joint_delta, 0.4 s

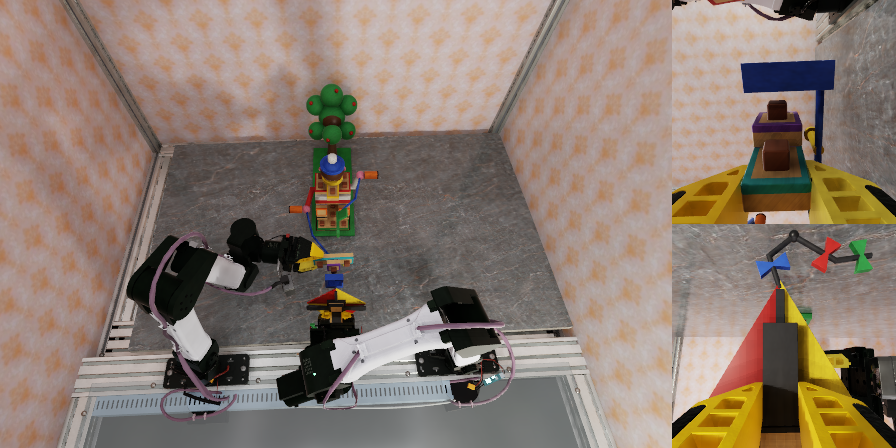R joints 101 105 80 -86 52 -66, 73 -12 156, 81 -5 -59, 5 100 -2, 20. L joints -23 100 28 71 74 93, 218 24 156, -17 -98 0, 3 0 -100, 31. Camera -175 4 956, 52 -3 -85, -5 -100 0

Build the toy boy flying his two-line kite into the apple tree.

R500500500500500500480 L499497485506499500469
